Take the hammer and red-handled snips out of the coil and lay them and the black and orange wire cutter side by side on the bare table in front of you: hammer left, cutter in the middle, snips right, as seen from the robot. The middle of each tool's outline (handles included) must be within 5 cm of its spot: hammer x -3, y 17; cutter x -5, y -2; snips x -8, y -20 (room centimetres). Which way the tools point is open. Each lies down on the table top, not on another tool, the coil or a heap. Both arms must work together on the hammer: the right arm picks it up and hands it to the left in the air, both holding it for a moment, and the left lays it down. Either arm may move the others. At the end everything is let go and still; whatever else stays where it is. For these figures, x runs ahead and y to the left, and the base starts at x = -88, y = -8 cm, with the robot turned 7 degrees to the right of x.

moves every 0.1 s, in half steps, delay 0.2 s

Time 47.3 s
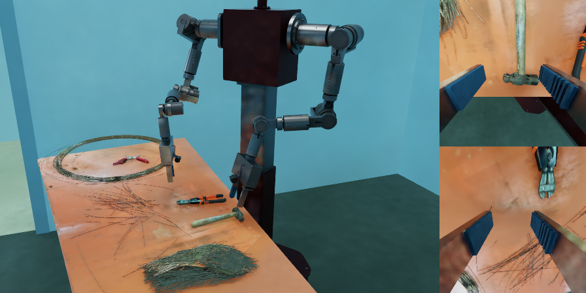C520 R445692666510599497499497400053e452608731 L516689608470595489465500594073e602611627 E467557

R412528619502530494500e502504568
R412524630503530497500e503502566
R413518637502530501500e507500566
R419514644503528503500e508496564
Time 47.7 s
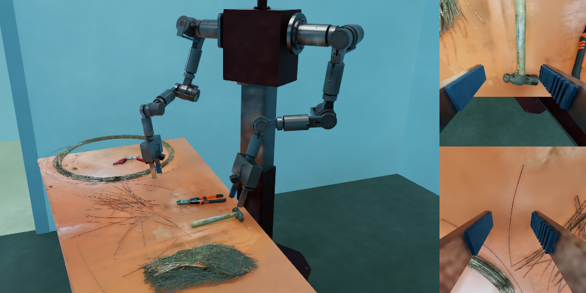C520 R426698689514599495477498403053e452610745 L516689608470595489465500594073e602611627 E467557

R426508647505526504500e508494560
R433502647504526506500e509492558
R440498646505524509500e510490554
R450492637506522507500e509490547
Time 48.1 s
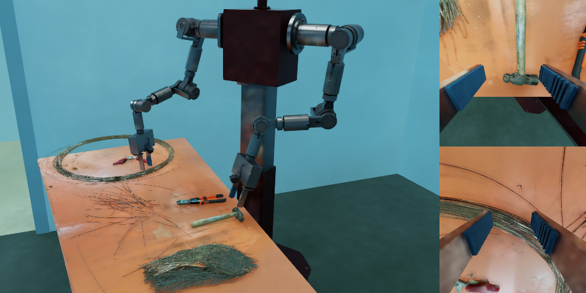C520 R410700717511599495459500409053e453609757 L516689608470595489465500594073e602611627 E467557

R457488625506520507500e507490542
R464486613505516509500e506490537
R472486599504512506500e507492531
R478488580504510506500e503492523
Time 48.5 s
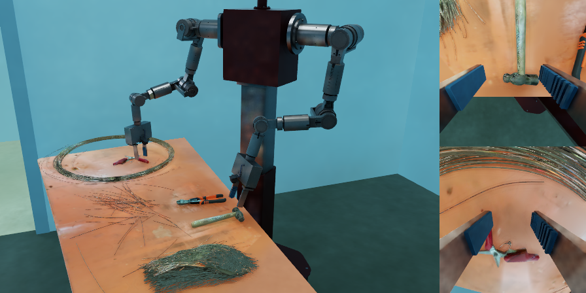C520 R398698749504600497443500418053e455606768 L516689608470595489465500594073e602611627 E467557

R484490554502508505500e504496517
R493496532e501498509
R497498512e499500502
hold
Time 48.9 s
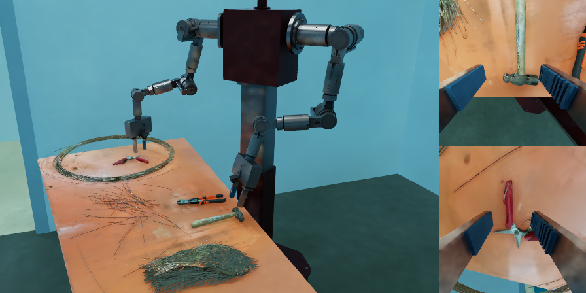C520 R394696765500600500438500422053e456605773 L516689609470595489465500594073e602611626 E467557

hold
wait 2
R499518502502502501500e498504495
R499548508502506501500e491506485
R501550509500506500500e489506485
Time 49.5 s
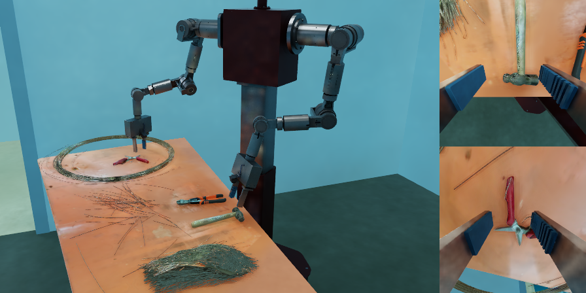C520 R394696766500600500437500422053e456605773 L516689609470595489465500594073e602611626 E467557

R501524503e494504493
R500506500
hold
hold
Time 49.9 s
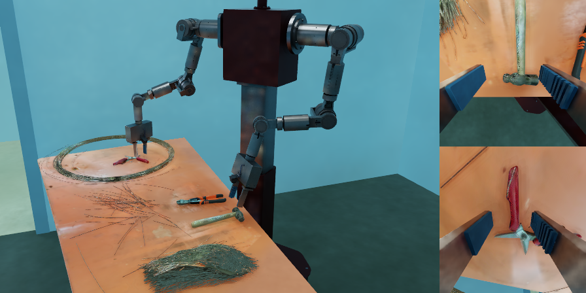C520 R394703768500600500435500424053e455605771 L516689609470595489465500594073e602611626 E467557

hold
R499512497500500500490
R496522494500500500490
R497522497
R499520497
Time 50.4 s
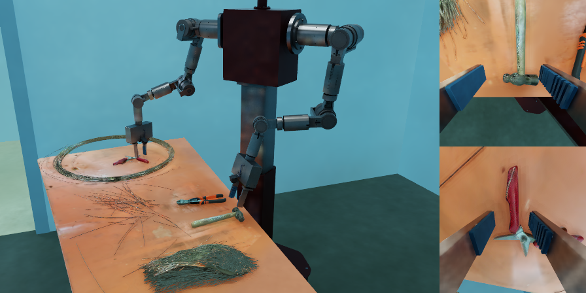C520 R394705767500600500435500424045e455606770 L516689609470595489465500594073e602611626 E467557

R500518500
R500518500
R500510500500500500460
R498502499500500500460
